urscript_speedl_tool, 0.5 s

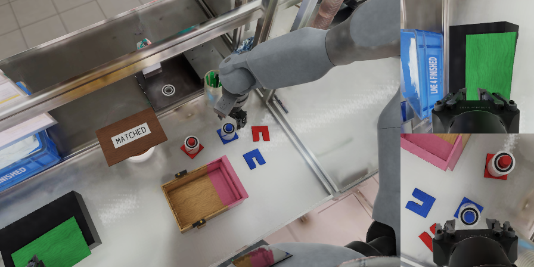R 102 901 433, 1 100 1, -83 0 56, 63. L -439 845 0, -47 71 52, 41 70 -58, 23. Camera 988, 0 91 40, 100 0 0

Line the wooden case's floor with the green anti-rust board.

speedl(in_tool([0.002, 0.002, -0.020, 0.00, 0.00, 0.00]), a=5) # right
rq_move(95) # right
speedl(in_tool([-0.029, 0.117, -0.026, 0.71, -0.11, -0.06]), a=5) # left
rq_move(181) # left
